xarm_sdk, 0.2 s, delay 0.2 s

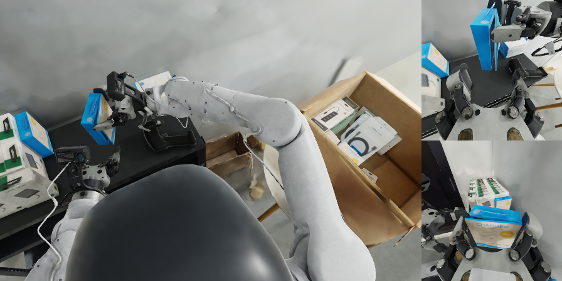R 606 52 457, 29 96 2, 96 -29 1, 113. L 516 82 399, 90 -38 -21, -39 -92 0, 87. Camera 77 -36 1081, 41 -22 -88, -48 -88 0
right.set_servo_cartesian([606.0, 52.3, 457.3, 27.7, -88.5, -134.4])
right.set_gripper_position(799)
left.set_servo_cartesian([516.3, 81.8, 399.4, -180.0, -77.8, -23.1])
left.set_gripper_position(618)

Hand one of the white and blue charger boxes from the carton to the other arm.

right.set_servo_cartesian([606.4, 52.5, 460.2, 21.5, -88.2, -128.3])
right.set_gripper_position(724)
left.set_servo_cartesian([516.5, 81.9, 399.2, -180.0, -77.8, -23.1])
left.set_gripper_position(615)
